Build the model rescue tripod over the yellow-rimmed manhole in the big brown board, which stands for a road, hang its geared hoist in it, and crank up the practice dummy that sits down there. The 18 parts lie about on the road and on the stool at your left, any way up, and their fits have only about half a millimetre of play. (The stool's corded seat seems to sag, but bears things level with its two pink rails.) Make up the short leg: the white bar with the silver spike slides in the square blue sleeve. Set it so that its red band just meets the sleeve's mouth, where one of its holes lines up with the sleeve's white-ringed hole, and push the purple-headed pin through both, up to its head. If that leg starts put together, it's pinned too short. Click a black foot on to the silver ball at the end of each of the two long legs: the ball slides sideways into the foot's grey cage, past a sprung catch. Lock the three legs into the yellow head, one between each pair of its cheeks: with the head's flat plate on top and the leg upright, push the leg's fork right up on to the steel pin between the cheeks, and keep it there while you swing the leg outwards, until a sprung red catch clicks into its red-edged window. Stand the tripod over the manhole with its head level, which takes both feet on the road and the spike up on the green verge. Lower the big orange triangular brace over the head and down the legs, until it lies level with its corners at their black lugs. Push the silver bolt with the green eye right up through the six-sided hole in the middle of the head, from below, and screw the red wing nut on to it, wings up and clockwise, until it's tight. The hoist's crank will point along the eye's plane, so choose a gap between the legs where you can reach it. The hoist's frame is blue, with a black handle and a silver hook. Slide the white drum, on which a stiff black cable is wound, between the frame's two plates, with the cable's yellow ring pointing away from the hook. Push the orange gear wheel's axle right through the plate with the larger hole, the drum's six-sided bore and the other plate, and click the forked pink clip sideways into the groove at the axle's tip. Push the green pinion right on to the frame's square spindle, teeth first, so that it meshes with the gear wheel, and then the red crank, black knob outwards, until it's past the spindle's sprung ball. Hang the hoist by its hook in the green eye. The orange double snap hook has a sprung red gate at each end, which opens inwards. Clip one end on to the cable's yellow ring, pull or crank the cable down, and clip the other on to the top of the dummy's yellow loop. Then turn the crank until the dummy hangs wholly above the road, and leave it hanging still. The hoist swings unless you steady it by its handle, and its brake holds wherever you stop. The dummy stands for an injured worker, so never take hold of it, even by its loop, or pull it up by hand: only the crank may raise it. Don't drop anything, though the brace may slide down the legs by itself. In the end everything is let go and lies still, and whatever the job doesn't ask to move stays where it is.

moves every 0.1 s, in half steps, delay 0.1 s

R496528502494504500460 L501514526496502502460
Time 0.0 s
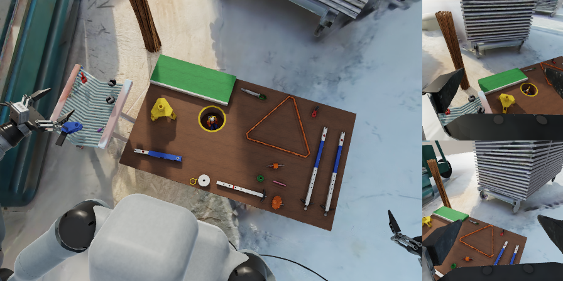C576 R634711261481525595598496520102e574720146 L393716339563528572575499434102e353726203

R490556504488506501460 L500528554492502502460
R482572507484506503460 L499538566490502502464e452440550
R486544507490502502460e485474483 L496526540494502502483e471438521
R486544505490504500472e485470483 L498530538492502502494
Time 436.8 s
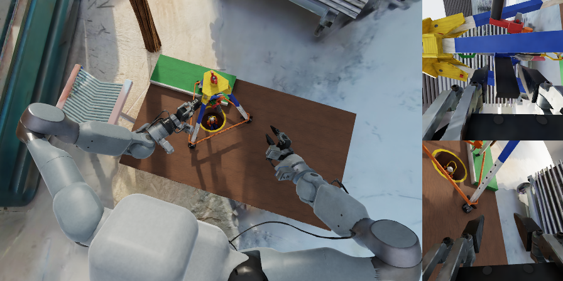C576 R559795336465548581523421557044e609683231 L496779365577500564500600500040e373717316

R464508506511482469500
R462506508513482471500
R462506506513480471500
R464508506511480471500e491502532
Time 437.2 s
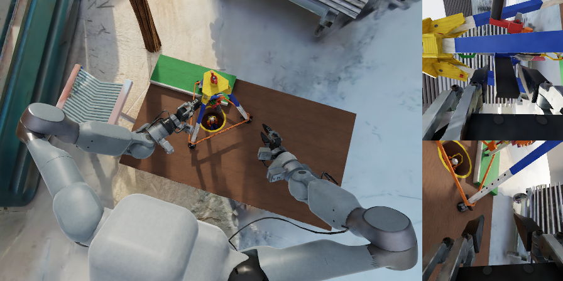C576 R553796339465548580497414551044e607683239 L496779365577500564500600500040e373717316

R466506506513480471500e489502533
R466506506513480471500
R464508508513482469500
R464510506513482469500
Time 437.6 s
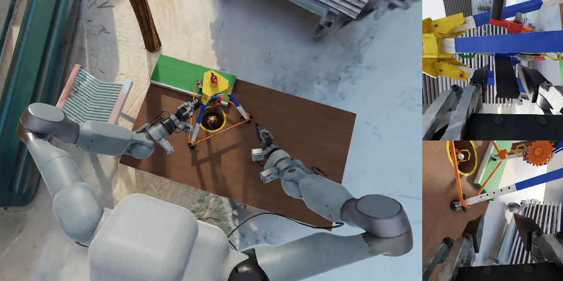C576 R546797341465548580469413538044e603682248 L496779365577500564500600500040e373717316

R462508504511480471500
R466508504511480471500
R468508505513480469500
R468510503513482469500
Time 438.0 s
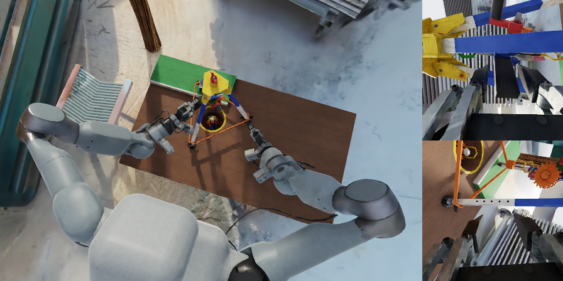C576 R540798343464548580448418526044e599681256 L496779365577500564500600500040e373717316

R466510504511482469500e478500537
R466510502511480469500e478500535
R466506508513480471500
R466508508513480471500
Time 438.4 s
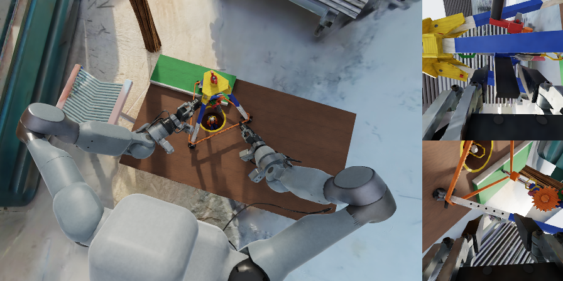C576 R533799345463549579427432508044e593680266 L496779365577500564500600500040e373717316

R470510505511482469500
R472510505513482469500e493514514
R470506505513480469500e525534481
R474506509513484471500
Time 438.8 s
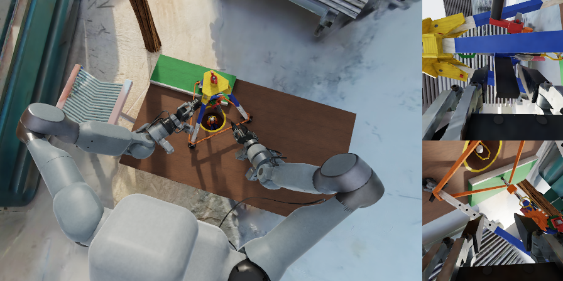C576 R527801346463550578415448493044e589681271 L496779365577500564500600500040e373717316

R469502513513484473500
R466504510513482471500e496522510
R470506509513482471500e493518514
R472506511513484471500
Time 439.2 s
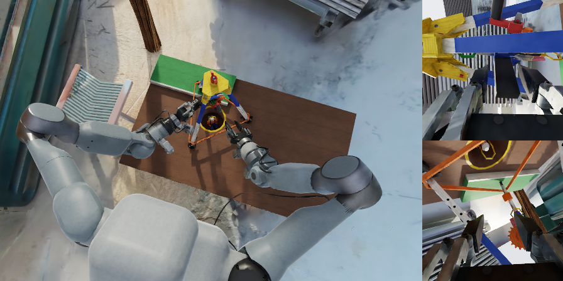C576 R521802348464550578408469478044e589685272 L496779365577500564500600500040e373717316

R468506511513482471500
R468506509515480469500e471502529
R471514521515482469500e475516527
R463522530511484473500
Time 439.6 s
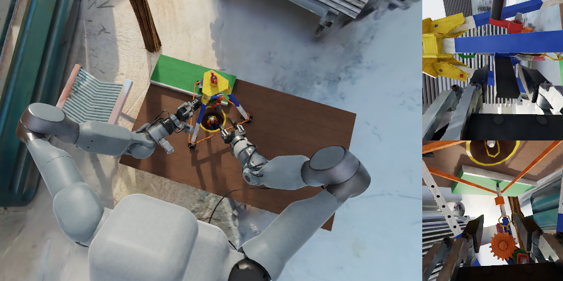C576 R515804351464551579407492463044e584687278 L496779365577500564500600500040e373717316

R473512525507490484500
R485512525504496494500e510532498
R491518526e527546483
R493518530
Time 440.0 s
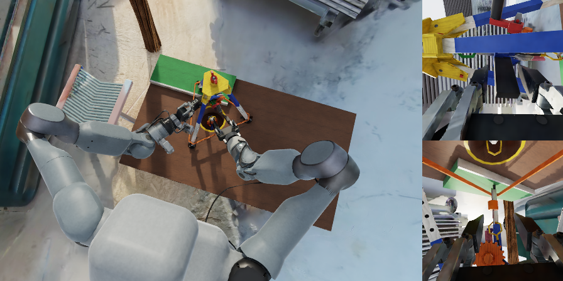C576 R510807356464551578409500458044e581691281 L496779365577500564500600500040e373717316

R491512526
R493510520e515534487
R495508516e523538481
R501506514
